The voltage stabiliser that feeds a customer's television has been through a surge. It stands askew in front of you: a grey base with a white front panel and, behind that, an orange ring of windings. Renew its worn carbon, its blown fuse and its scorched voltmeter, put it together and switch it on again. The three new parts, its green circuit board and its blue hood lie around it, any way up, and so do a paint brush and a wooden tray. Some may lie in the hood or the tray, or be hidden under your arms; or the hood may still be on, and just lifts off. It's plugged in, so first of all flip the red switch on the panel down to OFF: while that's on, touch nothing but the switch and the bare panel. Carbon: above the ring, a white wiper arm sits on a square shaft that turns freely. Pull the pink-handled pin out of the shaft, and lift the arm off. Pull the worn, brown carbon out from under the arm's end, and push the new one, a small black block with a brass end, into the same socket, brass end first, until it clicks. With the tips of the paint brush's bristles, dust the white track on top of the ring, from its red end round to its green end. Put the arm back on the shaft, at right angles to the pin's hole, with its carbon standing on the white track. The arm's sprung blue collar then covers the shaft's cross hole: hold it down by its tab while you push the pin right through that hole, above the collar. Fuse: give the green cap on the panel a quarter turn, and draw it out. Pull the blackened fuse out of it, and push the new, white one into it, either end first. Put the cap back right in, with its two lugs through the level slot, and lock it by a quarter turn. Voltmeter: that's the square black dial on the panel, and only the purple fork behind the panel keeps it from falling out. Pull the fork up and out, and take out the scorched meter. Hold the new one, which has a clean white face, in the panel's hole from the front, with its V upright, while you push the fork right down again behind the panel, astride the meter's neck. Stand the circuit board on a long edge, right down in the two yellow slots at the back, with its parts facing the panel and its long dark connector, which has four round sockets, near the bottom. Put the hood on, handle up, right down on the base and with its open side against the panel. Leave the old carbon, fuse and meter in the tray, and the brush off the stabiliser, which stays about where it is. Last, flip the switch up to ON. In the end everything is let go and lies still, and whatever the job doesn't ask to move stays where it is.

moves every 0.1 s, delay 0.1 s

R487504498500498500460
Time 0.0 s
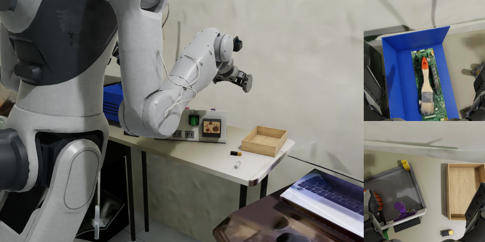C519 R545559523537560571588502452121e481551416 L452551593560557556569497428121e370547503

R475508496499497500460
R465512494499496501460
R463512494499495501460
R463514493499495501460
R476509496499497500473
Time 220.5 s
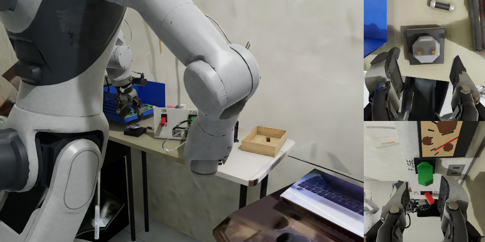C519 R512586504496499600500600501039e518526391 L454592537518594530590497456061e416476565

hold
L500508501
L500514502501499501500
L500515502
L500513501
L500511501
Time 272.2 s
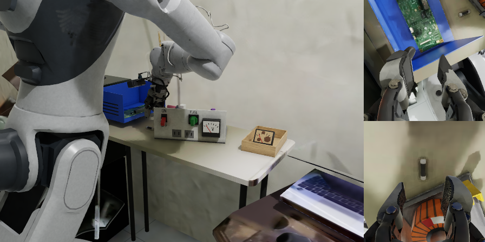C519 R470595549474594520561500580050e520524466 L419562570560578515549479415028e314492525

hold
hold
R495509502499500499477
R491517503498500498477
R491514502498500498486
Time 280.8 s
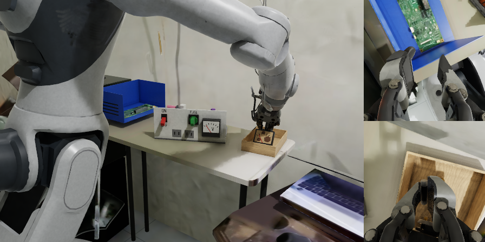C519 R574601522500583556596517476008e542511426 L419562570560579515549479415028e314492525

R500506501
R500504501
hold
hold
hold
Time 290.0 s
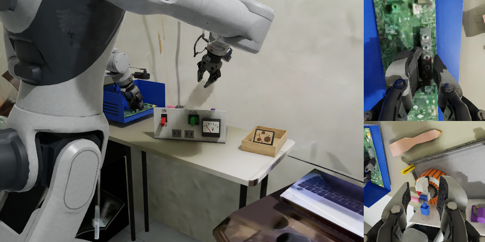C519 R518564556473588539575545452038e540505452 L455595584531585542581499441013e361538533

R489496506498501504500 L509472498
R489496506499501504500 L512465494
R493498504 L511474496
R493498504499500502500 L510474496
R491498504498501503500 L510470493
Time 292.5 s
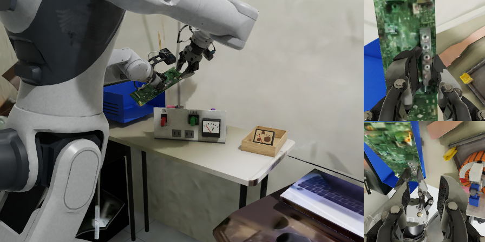C519 R497556565454583532561556444038e533504466 L483568568542544579562550439013e379544524

R496500502500500502500 L507499495506502501490e503504487
R497500502 L507498496506503500490e502504486
R497501501499501501500 L505501496505502500490
R497501500 L502500498
L502498498
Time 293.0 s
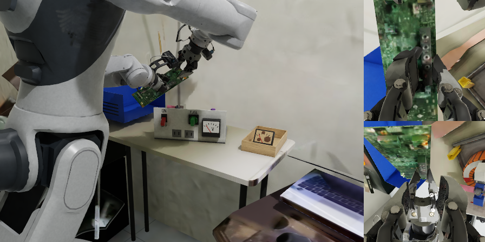C519 R496556566453582532559557443038e533504467 L485569567544538581559556442013e380545521

Re501496501 L501497500
Re501496501 L501498500
R502501501 L501498499
R503501501 L501498499
R502501501 L501498500
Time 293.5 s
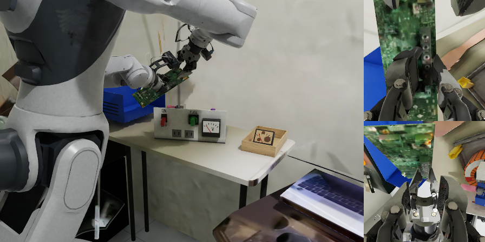C519 R495556566452582532559557443038e533504467 L485569567544538581559556442013e380545521

L501497500
L501497500
L501498499
L501498499
L501497500
L501497500
L500498500
R495508503500499499493 L501498500
R491515506501498499493 L501498500
R490514505500499499495 L501498500
R492513503 L501497499
R493512503 L501497499
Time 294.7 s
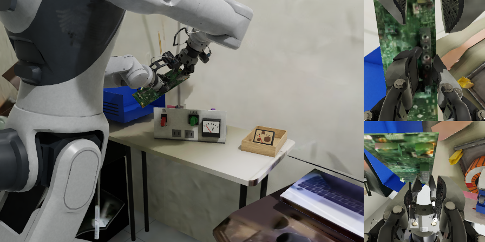C519 R493560568454582532561556444031e531505469 L485569567544538581559556442013e380545521

R494512503 L500498500
R496508501 L500498500
R497506501 L500498500
R496507501 L500498500
R496508501
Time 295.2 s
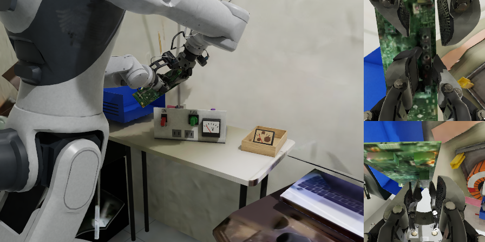C519 R491564569454583532561556444031e529506471 L485568567544538582559556442013e380545521

R496508501
R496508502
R497506501e499497503
R498503500e501496501
hold
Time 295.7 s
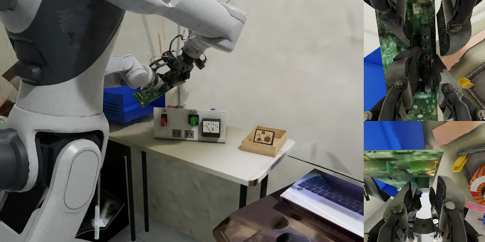C519 R489566570453582532561556444031e528507472 L485568567544538582559556442013e380545521

R502500500500499499469
R501501499500499500469
R500500500500500500479
R500500500500500500479
R500500499500500500479
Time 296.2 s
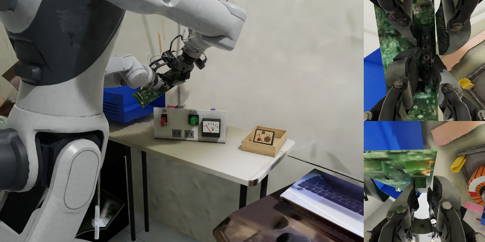C519 R490566570454583532561556444021e528506472 L485568567544537582559556442013e380545521

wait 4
R500500500500500500514
R499500500500500500507
R499500500500500500505
hold
hold
hold
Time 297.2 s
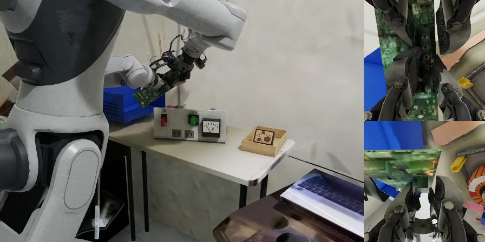C519 R490566570454583532561556444028e528506472 L485568567544538582559556442013e380545521

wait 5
R500498500
R500495501
R501496501
R501496501
R500498500500500500472
R500498500500500500472
R499498500501500500480
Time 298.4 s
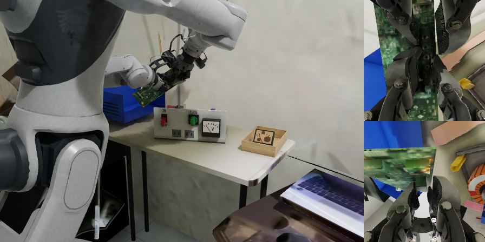C519 R490566570454583531561555444021e528506472 L485568567544537582560556443013e380545521

R500498500501500501480
R499498500500499501480
R499498500
R499498501
R499498501
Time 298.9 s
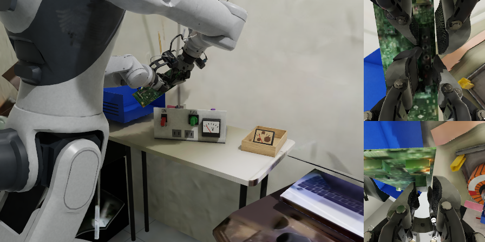C519 R490566570454583531561556444021e528506472 L485568567544537582559556442013e380545521

R499498501
R499497501
R499497501
R499498501
R499498501
R499498501
R499498501
R499498501
R499498501
R500498501
R500498500501500500514
R500498500501500500507
R500499500500500500505
hold
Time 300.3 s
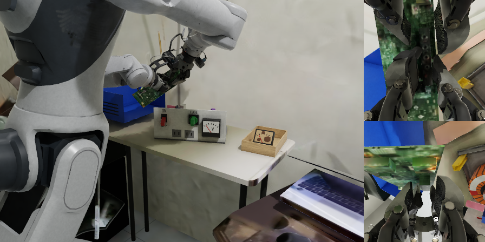C519 R489565570453583532562556445028e528505472 L485568567544538582559556442013e380545521

hold
R502502499
R502502499
R502502499
R501502499
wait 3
R501501499501501499500
R501501499502502497500
R501501499502501497500
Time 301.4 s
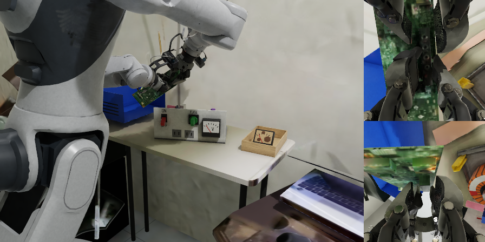C519 R490565570456583533562555444027e529506472 L485568567544538582559556442013e380545521

R501501499503501497500
R502501499503501497500
R501501498502501497500
hold
hold
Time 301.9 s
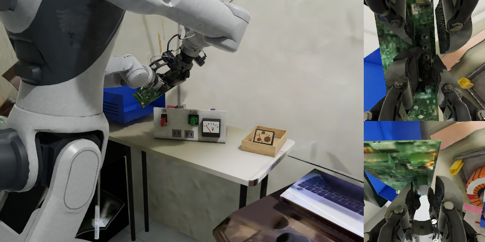C519 R490565570460584537564554446027e530507470 L485568567544538582559556442013e380545521

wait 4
R499500501
hold
hold
hold
R499501501500500500473
R499501501500500500473
R500500500500500500485
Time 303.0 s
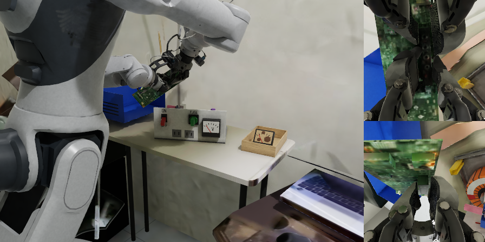C519 R490565570460584537564554446013e530507469 L485568567544538582559556442013e380545521

R500500500500500500488
R500500500500500500488
R500500500500500500488
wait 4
L501500499500500500516
L501500499500500500516
L500500500500500500514
hold
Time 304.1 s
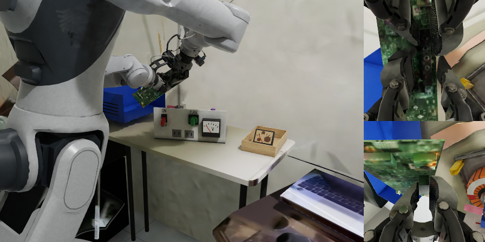C519 R490565570460584537564554445013e530507469 L485568567544537582559556442028e380545521

hold
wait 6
R501501498502500500490 L495496491
R502502496504499501490 L491492481
R503503493505499501490 L488489476496502499506
R504503493505500501490 L486487478493504499506e480502485
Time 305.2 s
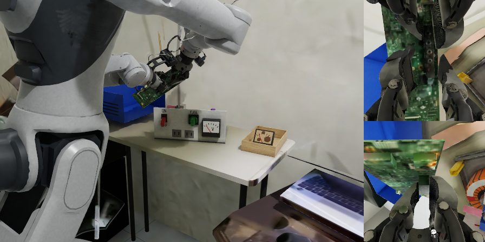C519 R490566569459582540564557449013e531509466 L482565561545539581559555441030e376545520

R503502493506500501490 L488485490489507497500e476499493
R503502494506500501490 L490486499485508496500
R503502494505499501490 L490483507486508496500
R503502494505499501490 L492482507486508495500
R503502494505499501490 L492485508486508495500
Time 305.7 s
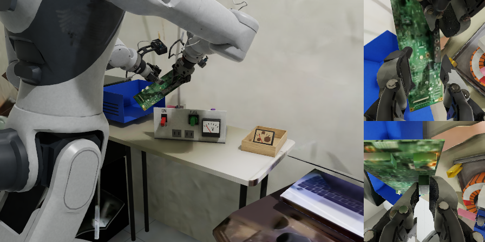C519 R492567567458577548564563455013e534512459 L478558559558554561551534421034e366543521

R503503493505500501490 L492486509486509496500
R504503493505500500490 L492488509486509496500
R503502493505499500490 L493489510486508495500
R503502494505499501490 L493494509486508496500
R503502494506500501490 L493496509486508496500
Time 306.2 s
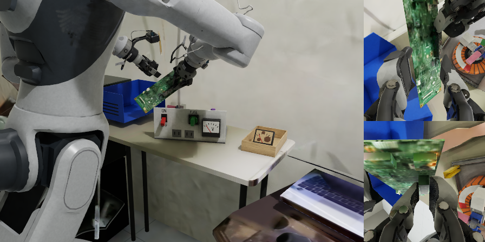C519 R493568564456572554564567462013e535514452 L475554561571562533537507407034e358539527

R504503493505500501490 L494499510486508496500
R503502493505499501490 L494502510485508497500
R504502494505499501490 L495506510485507497500
R503502494505500501490 L496507510486507496500
R502502496503500500490 L497507509487507496500
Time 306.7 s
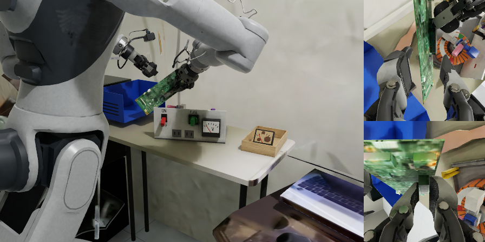C519 R494569561455566560563571469013e536516447 L473555563579562504521479405034e355537531

R501500498 L497506509489506497500e500494512
L497506507491505498500e501495511
L497506506491505498500
L498506505490506498500
L498506506491506498500
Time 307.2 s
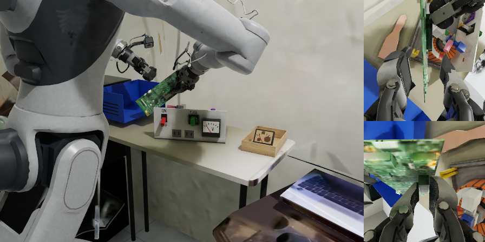C519 R494570560455566560563571470013e537517445 L472558565581556483509460409034e356535535

L499504505495503499500
L500502503
hold
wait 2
L507506498500500500493
L513510496500500499492
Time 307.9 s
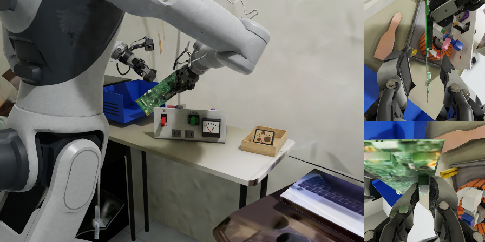C519 R494569560455565561563571470013e537517445 L473560567581555479506456410032e358535536

L512509495500500499495
L510507497
L510506498
L509506497
L506504498
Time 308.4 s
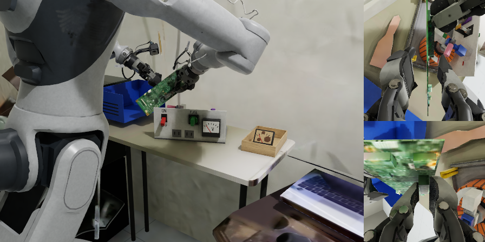C519 R494569561455565561563571470013e537517445 L478564565581554479506456410027e362537536

L505503499
L506503499
L507504498
L506504498
L506503499
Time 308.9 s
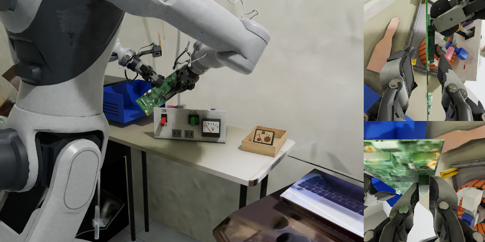C519 R494569561455565561563571470013e537517445 L481566564581554479506456410027e364538535

L503502499
hold
L500500500500500499473
L500500500500500499473
L500501500500500500484
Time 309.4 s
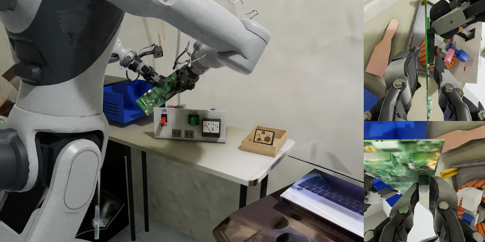C519 R494569560455565561563571470013e537517445 L482566564582554479505456410004e365538535

hold
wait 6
R500500500500500500518
R500500500500500500518
R500500500500500500516
R499501499 L501498499
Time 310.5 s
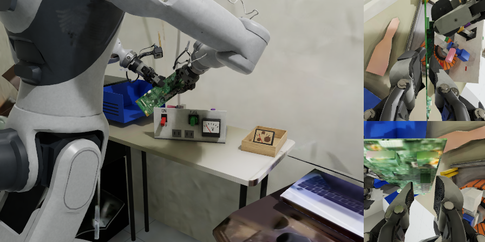C519 R494569561455565561563572470030e537517445 L482567564581554479506456410004e365538535

L501498499
L500498499
R501502499
R501502499
hold
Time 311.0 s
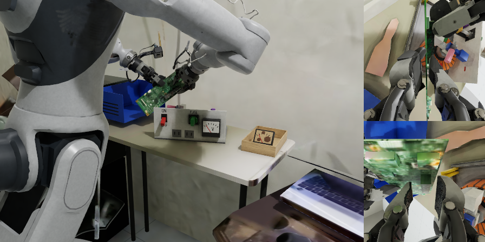C519 R494569560455565561563572470031e537516443 L482566564581554479506456410004e366538536

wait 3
R505494493 L506498498502502503497
R511486486 L512496495504504506497
R517482478502500496540 L517493493506505506497
R519482475505501491540 L517493494506505506497
R517491477507501486540 L519493495506505507497
R512499479507500484540 L521494496507506508497
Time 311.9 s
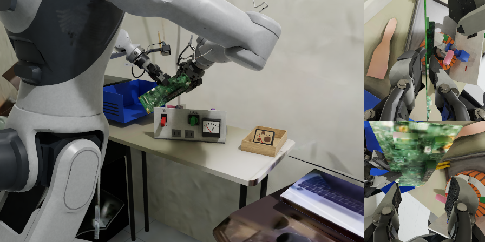C519 R502562551463566565571565474074e541512434 L488564561572565478504465407004e375535541

R508504479507499484540 L528494499509508510497
R508504480507499484531 L534495502511509512497e546477529
R508505480507500484515 L538493503512509513497e551470530
R508505480507500484505 L536495504512509514497
R507505480507500484500 L534500501512509514497
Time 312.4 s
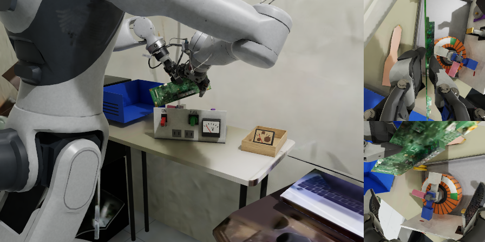C519 R507564543483565574588544482119e542509422 L503563562553583482496481402004e394526551

R508505480507500484500 L532505497512510513497
R503504487504499491500 L519504496507506508497e529474509
R502504488502500492500 L512508494505504506497e517479508
R505501490504500490500 L507515497507503507497
R503503488504499491500 L509515492506504506497
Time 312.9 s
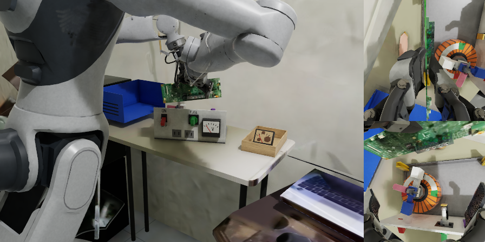C519 R510565536496560580595526485119e542507415 L512567559537592489488493401004e411516554

R503503491503500494500 L507509493503503504497
R502502493502500495500 L504507496502502503497
R501502494502500495500 L503507496503502502497e507492501
R502502494502500495500 L503507496503502502497e507491502
R501502494502500496500 L503506499502501502497
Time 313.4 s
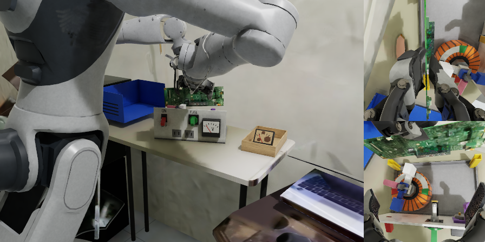C519 R512566533502556583598516486119e542506412 L514571556532594492483497401004e417514552

R501501495502500496500 L503506499502501502497
R501501495501500496500 L503505496502501502497
R501501495501500497500 L503505496502501502497
R501501497 L502504498
R500501498 L501502500
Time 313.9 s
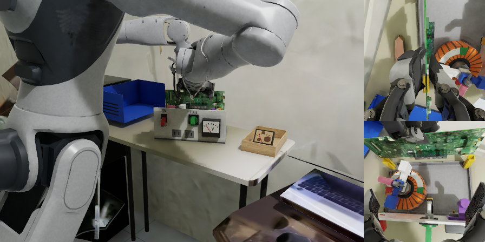C519 R513567531506554584598511486119e541506410 L516574554529595493482499402004e420512551

hold
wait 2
L502503501500501500497
L503507501500502499497
L502509500
L500509500
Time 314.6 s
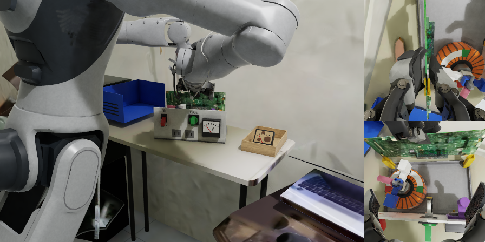C519 R513567531506554584598511486119e541506410 L516576555530595493481499402004e420512550

L499509499
L499508499
L499506499
L500506499
L500507500
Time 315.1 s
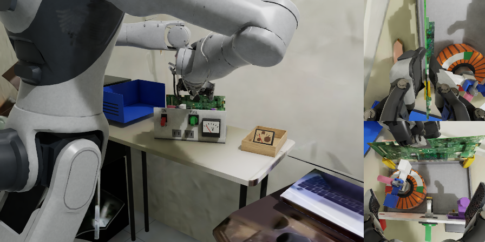C519 R512567531506554584598511486119e541506410 L516579555530595493481499402004e421513550

L499506500
L499504500
L499503499
L499503499
L499502499
L499502499
L499502499
L499502499
L499502499
L499502499
L499502499
L499502499
L499502500
L499502499
L499506499
L499509499
L499511499
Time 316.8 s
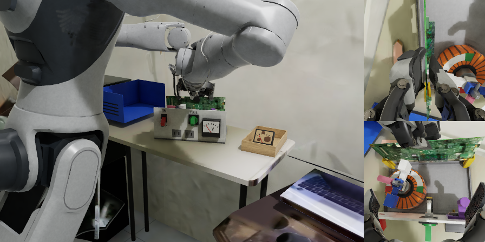C519 R512567531506554584598511486119e541506410 L516581555530595493481499402004e421514549

L499509499
L500506499
L499507499
L499508499501501499497
L499507499
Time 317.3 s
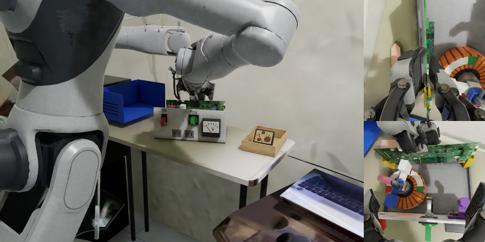C519 R512567531506554584598511486119e541506410 L516585555530595494481500402004e421515548

L499503499
Le501504496
Le501504496
hold
hold
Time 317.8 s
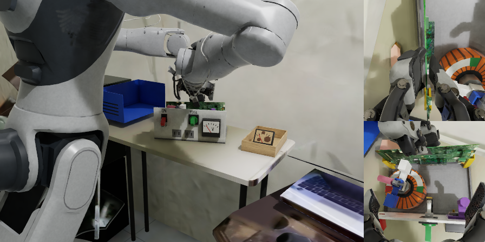C519 R512567531506554584598511486119e541506410 L516585555531595494481500402004e420516547

hold
L500506499
L500510499
L500511499500500501497
L500509499
L500508499
